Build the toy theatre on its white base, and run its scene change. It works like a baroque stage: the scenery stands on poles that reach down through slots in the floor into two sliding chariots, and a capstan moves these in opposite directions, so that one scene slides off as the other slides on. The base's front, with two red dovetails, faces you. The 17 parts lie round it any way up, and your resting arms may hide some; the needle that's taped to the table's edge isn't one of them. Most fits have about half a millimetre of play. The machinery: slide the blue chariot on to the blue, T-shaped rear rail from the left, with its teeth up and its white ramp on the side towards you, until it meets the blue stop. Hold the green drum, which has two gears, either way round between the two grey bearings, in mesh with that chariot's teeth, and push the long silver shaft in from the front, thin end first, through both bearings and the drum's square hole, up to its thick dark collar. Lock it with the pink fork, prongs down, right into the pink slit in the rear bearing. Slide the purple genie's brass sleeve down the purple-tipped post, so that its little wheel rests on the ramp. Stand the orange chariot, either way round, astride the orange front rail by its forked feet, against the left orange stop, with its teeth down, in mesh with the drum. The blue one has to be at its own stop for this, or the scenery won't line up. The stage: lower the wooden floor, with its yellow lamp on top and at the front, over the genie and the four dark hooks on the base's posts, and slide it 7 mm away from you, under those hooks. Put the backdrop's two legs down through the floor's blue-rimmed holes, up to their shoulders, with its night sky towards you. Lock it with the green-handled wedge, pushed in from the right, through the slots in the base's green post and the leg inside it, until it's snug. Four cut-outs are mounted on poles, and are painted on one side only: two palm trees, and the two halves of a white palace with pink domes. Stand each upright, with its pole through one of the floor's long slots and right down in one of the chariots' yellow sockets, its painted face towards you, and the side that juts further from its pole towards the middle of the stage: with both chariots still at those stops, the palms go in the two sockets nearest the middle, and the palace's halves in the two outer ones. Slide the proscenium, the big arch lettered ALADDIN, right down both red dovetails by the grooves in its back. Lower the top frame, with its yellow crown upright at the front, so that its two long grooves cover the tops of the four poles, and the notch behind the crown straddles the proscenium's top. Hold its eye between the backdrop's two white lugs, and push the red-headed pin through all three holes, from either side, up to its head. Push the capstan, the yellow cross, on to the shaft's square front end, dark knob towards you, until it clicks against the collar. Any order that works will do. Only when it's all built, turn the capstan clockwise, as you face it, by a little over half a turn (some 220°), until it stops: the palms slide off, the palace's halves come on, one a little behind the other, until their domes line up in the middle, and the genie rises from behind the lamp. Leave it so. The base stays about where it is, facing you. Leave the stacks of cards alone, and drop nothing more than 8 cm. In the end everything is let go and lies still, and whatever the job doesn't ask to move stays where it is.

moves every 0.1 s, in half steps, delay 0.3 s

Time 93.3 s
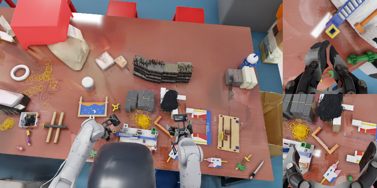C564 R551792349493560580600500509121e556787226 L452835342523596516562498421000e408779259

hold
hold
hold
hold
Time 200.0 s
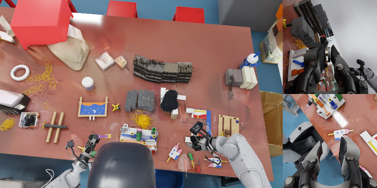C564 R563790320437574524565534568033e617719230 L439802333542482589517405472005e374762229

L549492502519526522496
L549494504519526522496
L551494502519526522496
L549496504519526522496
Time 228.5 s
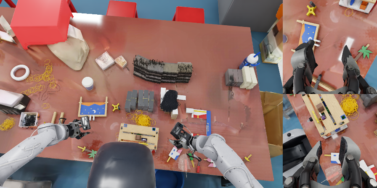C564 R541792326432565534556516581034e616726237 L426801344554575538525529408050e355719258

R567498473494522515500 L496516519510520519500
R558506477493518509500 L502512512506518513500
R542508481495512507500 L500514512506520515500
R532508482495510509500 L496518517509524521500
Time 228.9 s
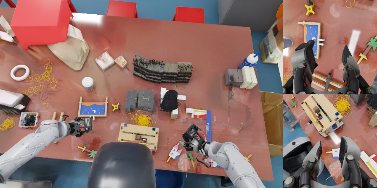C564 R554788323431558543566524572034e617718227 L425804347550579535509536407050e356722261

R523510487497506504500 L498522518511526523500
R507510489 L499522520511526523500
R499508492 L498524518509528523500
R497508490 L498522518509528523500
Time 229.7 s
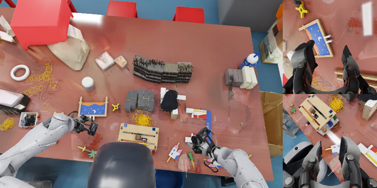C564 R563788321432554549570529565034e616713223 L424812352536588530464543417050e361728271

R497508492 L496526519511526523500
R497508492 L496526517509526523500
R497508494 L496528517509528523500
R498504496 L496526519509528523500
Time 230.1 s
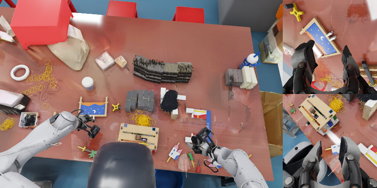C564 R563788321432555549570529565034e616713223 L423817356526591531441540430050e364729276

L496528517509528523500
L498526518509528523500
L496528519509528523500
L496528519511528523500
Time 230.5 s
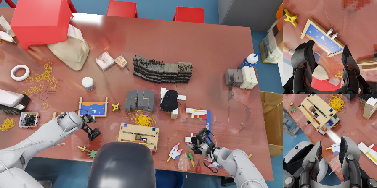C564 R563789321432555549570530565034e616713223 L422823359517593532422533446050e368730281

L496530517511526525500e524492531
L498530516509526525500e526494533
L496528519509528525500
L494526517509524521500
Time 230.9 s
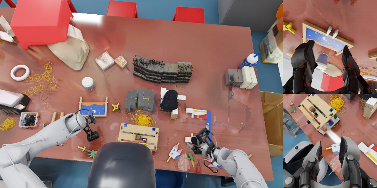C564 R563789321432555549570530565034e616713223 L421828363510593536410524463050e371731285

L497520508506516513500
L497516508503512512500
L497514510503512512500
L499512508503512510500
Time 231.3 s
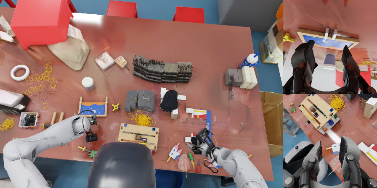C564 R563789320432555548570530565034e616713223 L421834366501591542402509483050e376731291

L499510508503510508500
L499508506503508508500
L499510506503508508500
L499510506503508508500
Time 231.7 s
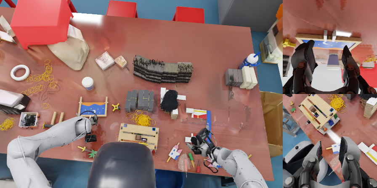C564 R562789320432555548570530565034e616713223 L420837367498590544400502491050e379731293

L499506506502506504500
L501502504
Le505492507
Le505492507
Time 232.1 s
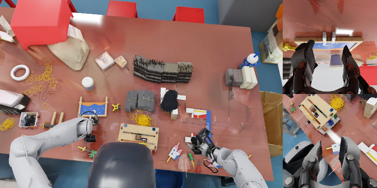C564 R562789320432555548570530565034e616713223 L420839368496589546400498496050e380732294

hold
hold
hold
L499508506
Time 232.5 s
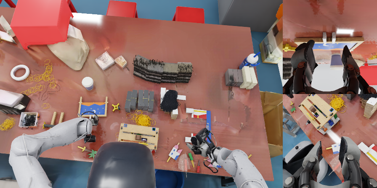C564 R562789320432555548570530565034e616713223 L420839368497589546400498497050e381731295

L499516508
L498532512502500498500
L498542516
L496540515
L500532514
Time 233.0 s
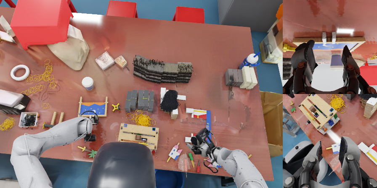C564 R562789320432555548570530565034e616713223 L420841370497588547400498497050e383732295

L501522508
L498514502
L500508500
L500504500
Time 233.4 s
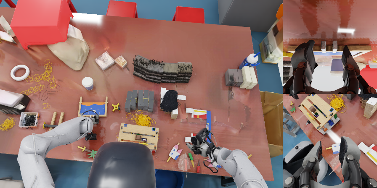C564 R562789320432555548570530565034e616713223 L420848374498588548400499497050e387737297

L502504498500500500460
L499502496500500500460
L499502496500500500462
L500502498500500500469
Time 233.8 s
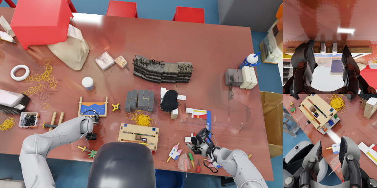C564 R562789320432555548570530565034e616713223 L420849374498588548400499497045e388737297

L500502498500500500469
L500502498500500500469
L500490498
L500478498
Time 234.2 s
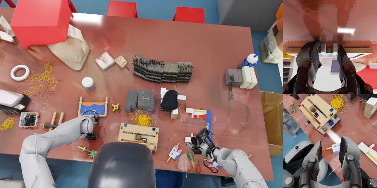C564 R562789320432555548570530565034e616713223 L420849374498588548400499497032e388737297

L500458500
L500446502
L501462504
L500484502
L500498498
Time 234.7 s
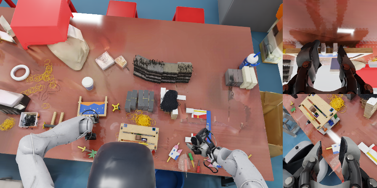C564 R562789320432555548570530565034e616713223 L420844373498588547400499497032e385735296

hold
hold
hold
L506486499499496496490
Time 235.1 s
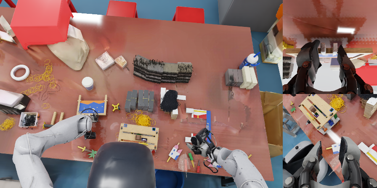C564 R562789320432555548570530565034e616713223 L420840374498588548400499497032e383732296

L512472497499492492490
L524446497500486484490
L531430494499480476490
L538422495500474472490
L538426495500472472490
L541432493498474472490
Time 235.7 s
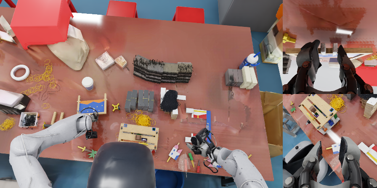C564 R562789320432555548570530565034e616713223 L423834372501589546401507489032e380730294

L539438491498474472490
L539442491500474472490
L539446489498474472490
L539448487498474472490
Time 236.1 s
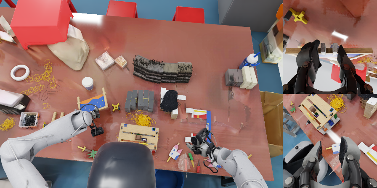C564 R562789320432555548570530565034e616713223 L430819371509588547408525470032e375728290

L539446489498472472490
L539450489498472472490e491496491
L541452489498474472490e493492495
L537454491499474474490
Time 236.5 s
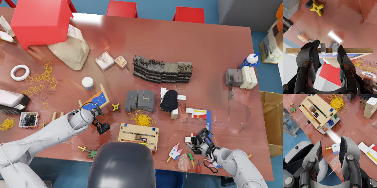C564 R562789320432555548570530565034e616713223 L437808369517586549422542453032e372729287

L537454491500474472490
L539460489500474472490
L537462487498474472490
L539464487498474472490e500504500
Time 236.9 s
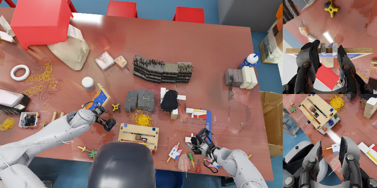C564 R562789320432555548570530565034e616713223 L445798368523582552443555439032e371729285

L539466489498474472490e502504502
L539468489498474472490
L541468489498474472490
L540472485496476472490
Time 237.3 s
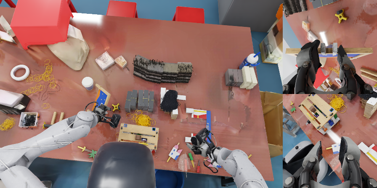C564 R562789320432555548570530565034e616713223 L451791366528578556465563430032e370730284

L541474487496476472490
L539476487498474472490
L540480485498474472490
L540482485496474472490
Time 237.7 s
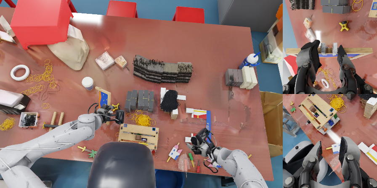C564 R562789320432555548570530565034e616713223 L459784364532572562496566425032e372733285

L541482487496474472490
L543484487498476472490
L542488485498476472490
L540490485499474474490
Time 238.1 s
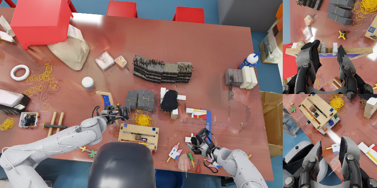C564 R562789320432555548570530565034e616713223 L465780363532567567521564426032e374737286

L541490487497474474490e537546503
L540492485496476472490e538546501
L541494487498474470490
L541498487498474472490
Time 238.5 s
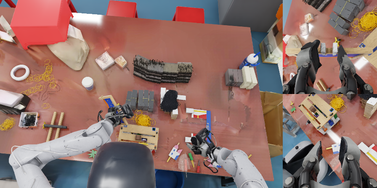C564 R562789320432555548570530565034e616713223 L472777361531561573547557433032e380743287

L540502485496476472490
L539506487496474472490
L537506487497474474490
L541508487497474474490
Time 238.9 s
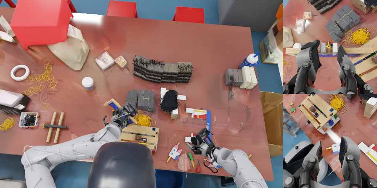C564 R562789320432555548570530565034e616713223 L481775358527555579572543445032e389752288

L539510487498474472490
L540516485498474472490e566560465
L538522485497474474490e573566453
L534530486495476472490
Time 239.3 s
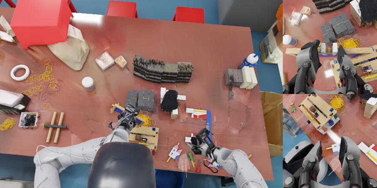C564 R562789320432555548570530565034e616713223 L487775357522551583587529459032e398758289

L529530488495480476490
L519524494496484484490e552542449
L515522494499490490490e547542442
L509526493497492492490
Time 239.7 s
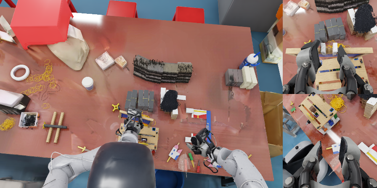C564 R562789320432555548570530565034e616713223 L495778354516548586597508477032e412769281

L503524496498494496490
L504516499499494496490e527522456
L504516499499496496490e533526445
L503518494496496497490
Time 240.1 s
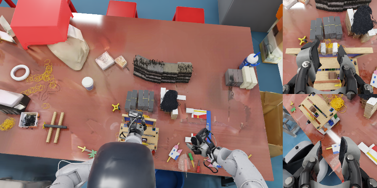C564 R562789320432555548570530565034e616713223 L498782353513548587599502484032e419775273

L498514498
L500512500e519514461
L500512500e526516450
L499514494
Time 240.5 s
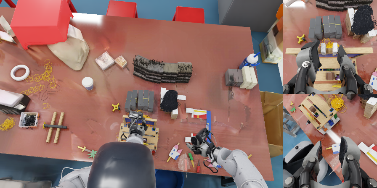C564 R562789320432555548570530565034e616713223 L498784353512548587599500486032e424778266

L498506498
hold
hold
hold
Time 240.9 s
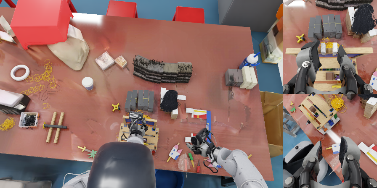C564 R562789320432555548570530565034e616713223 L499786353512548587599500487032e427780261

L498508500
L498514498
L498516496e517508462
L498514498e526510454
L499514496
L498512498
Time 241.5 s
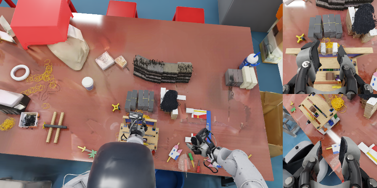C564 R562789320432555548570530565034e616713223 L498787353512547587599500486032e427780259

L500508500
L500512500e520504469
L500516500e522504465
L498522496
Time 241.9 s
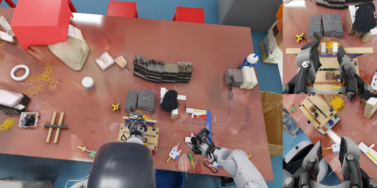C564 R562789320432555548570530565034e616713223 L498789353512548587599500487032e430781254

L498522496
L498520496
L497520494494500501490
L497520494494500501490e505500489
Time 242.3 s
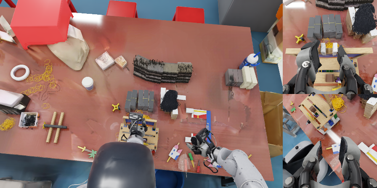C564 R562789320432555548570530565034e616713223 L499789354512546588599499487032e433782250

L497520494494500501490
L497522494
L497520494
L497520494
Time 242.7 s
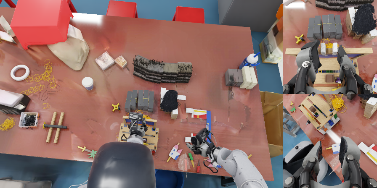C564 R562789320432555548570530565034e616713223 L499789354512546588599499487032e433782250

L497520494
L497520494
L497520494
L497520494
L497522494
L497520494
L497514494
L497506494496500501490
L497500494
L498492496500500500490
L500494498
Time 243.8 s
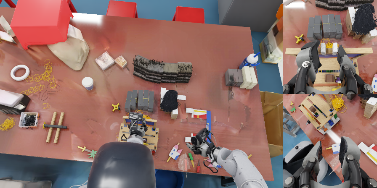C564 R562789320432555548570530565034e616713223 L499789354512546588599499487032e434782249

L502496500
hold
hold
L500502498
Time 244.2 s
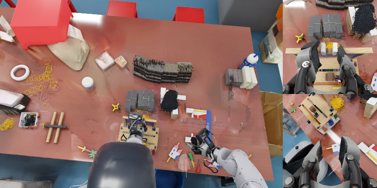C564 R562789320432555548570530565034e616713223 L498788353512547588599499487032e434782249

L500504498498502500490
L500508498
L500506498
L500508500
L500514498
